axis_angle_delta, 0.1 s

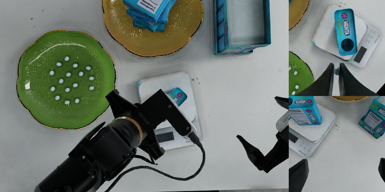R 233 -244 182, 41 39 -82, 69 -72 0, 100. L 251 -14 174, 14 -22 -97, -81 -59 2, 6. Camera 288 -29 805, 0 2 -100, -4 -100 -2

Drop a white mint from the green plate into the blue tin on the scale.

right position: 0.0 0.0 0.0
left position: 0.0 -1.0 0.2; rotation: -0.11 -0.93 0.36 1.4; gripper: 0.4
